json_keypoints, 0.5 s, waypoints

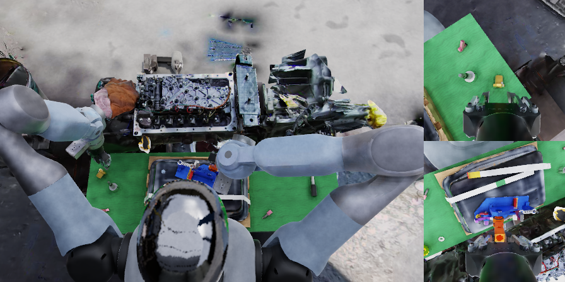R 320 -50 704, 30 15 -94, 25 94 22, 22. L 338 389 533, -15 8 -99, 52 86 -1, 42. Camera -28 -38 1726, 38 1 -92, 6 -100 1
{"right": {"points": [284.7, -67.7, 817.2, 314.9, -70.0, 699.1, 325.5, -30.4, 708.6]}, "left": {"points": [355.6, 378.5, 651.6, 353.8, 415.2, 533.2, 321.6, 361.9, 533.5]}}

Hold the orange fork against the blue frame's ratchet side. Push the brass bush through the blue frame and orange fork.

{"right": {"points": [284.7, -67.7, 817.2, 317.7, -59.7, 701.6, 322.7, -40.9, 706.1]}, "left": {"points": [352.7, 381.9, 644.3, 350.1, 420.4, 526.5, 317.0, 367.8, 526.5]}}
